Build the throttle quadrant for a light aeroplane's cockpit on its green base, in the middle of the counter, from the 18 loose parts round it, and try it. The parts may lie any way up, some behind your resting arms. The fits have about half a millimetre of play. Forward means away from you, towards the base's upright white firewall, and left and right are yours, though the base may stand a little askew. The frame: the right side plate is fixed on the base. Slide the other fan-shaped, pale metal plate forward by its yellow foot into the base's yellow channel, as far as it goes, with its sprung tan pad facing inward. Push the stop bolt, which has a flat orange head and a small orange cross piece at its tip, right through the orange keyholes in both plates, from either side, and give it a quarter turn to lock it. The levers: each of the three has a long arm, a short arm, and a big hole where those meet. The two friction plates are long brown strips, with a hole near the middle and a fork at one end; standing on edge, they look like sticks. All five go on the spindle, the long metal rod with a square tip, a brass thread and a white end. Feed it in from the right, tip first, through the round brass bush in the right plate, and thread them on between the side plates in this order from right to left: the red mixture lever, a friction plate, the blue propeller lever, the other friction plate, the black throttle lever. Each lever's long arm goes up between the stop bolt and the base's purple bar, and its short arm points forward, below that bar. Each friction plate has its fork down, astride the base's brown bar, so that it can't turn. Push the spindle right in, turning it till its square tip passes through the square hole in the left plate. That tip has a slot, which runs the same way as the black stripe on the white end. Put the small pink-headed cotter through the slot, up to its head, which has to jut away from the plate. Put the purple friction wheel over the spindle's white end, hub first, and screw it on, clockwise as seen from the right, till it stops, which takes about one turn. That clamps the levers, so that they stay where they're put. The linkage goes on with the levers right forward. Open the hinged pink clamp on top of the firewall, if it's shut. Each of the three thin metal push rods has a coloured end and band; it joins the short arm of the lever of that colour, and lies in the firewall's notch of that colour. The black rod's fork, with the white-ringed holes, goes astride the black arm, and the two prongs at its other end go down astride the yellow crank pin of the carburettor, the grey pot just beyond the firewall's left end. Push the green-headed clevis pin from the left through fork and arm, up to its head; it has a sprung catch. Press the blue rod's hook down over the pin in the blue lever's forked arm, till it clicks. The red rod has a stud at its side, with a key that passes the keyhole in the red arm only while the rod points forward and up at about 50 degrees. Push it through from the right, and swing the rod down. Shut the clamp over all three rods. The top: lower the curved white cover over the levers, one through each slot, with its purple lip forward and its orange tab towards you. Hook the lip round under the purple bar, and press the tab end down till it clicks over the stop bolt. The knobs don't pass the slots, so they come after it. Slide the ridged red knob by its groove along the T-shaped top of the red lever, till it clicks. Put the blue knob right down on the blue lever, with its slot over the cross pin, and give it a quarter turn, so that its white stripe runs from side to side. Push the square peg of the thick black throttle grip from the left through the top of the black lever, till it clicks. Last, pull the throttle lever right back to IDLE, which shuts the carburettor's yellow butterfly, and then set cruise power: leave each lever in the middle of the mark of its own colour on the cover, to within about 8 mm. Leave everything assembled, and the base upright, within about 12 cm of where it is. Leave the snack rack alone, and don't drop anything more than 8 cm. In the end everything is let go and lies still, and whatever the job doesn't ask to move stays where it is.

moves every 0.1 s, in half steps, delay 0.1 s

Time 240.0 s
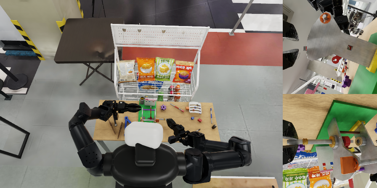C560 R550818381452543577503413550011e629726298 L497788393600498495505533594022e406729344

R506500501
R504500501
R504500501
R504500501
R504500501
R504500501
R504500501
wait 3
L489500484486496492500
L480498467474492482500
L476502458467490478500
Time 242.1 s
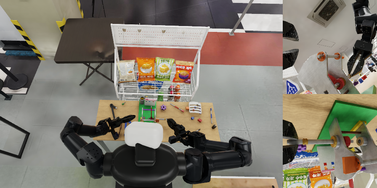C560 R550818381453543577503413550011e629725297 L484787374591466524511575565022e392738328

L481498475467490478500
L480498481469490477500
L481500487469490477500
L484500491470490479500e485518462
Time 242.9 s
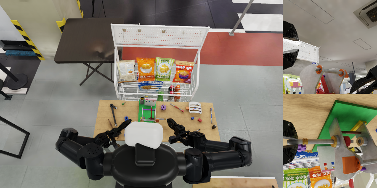C560 R550818381453543577503413550011e629725297 L477787370573457553530590532022e386744316

L482500493469490477500
L484500493469488477500e485508460
L482500493469488477500e484508456
L480502493467488478500
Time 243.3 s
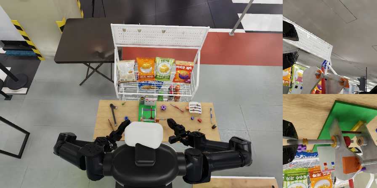C560 R551818381453543577503413550011e629725297 L473787368562460567543589515022e384745311

L483500495470490479500
L484500493469490477500
L482502493469490477500
L484502491469490477500e485498462
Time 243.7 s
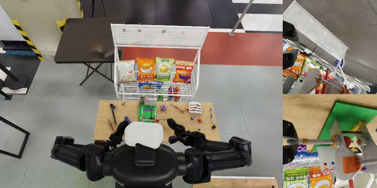C560 R551818381453543577503413550011e629725297 L470788367551468580556583498022e381744306

L482500493470488479500e485496460
L480502491470488479500
L482500493469490477500
L482506491467490478500
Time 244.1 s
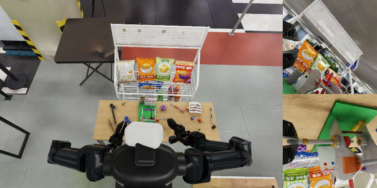C560 R551818381453543577503413550011e629725297 L466788366538481590570569484022e378742299

L483510487469488477500
L482524481470488479500
L479534475470490479500e495500470
L476548468467490478500e496504466
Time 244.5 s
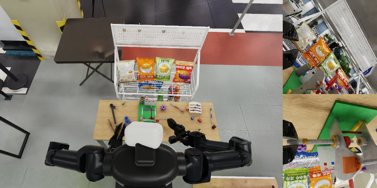C560 R551818381453543577503413550011e629725297 L463791363531495595580555477022e377741297

L475556466467488478500
L475562464470488481500
L477564462472490483500
L484548470481494487500
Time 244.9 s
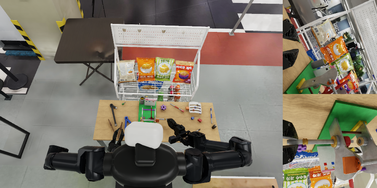C560 R551818381453543577503413550011e629725297 L458802356524512596590536474022e377742292

L485548472481494487500
L482558467475492484500e504510475
L484548470479494488500e502508475
L481544473481492487500
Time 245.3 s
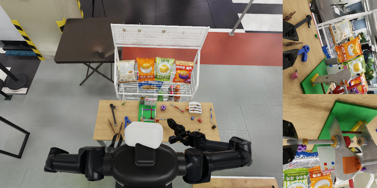C560 R551818381453543577503413550011e629725297 L455813350521524595594522473022e378744289

L481548473479492488500
L484546470480494490500
L491526483488496492500
L491522485491496494500
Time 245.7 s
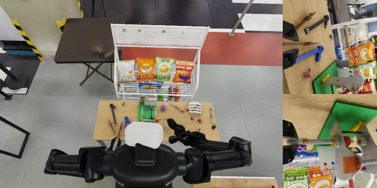C560 R551818381453543577503413550011e629725297 L452821345519534592596511476022e378745287

L491526485491496494500
L493526483491496494500
L494520487491496496500
L494518489493498495500
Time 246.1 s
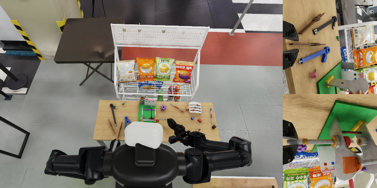C560 R551818381453543577503413550011e629725297 L450825343519539590597505478022e378746286

L496514489493498495500
L494516489493498497500
L496514491493498497500
L494514491493498497500
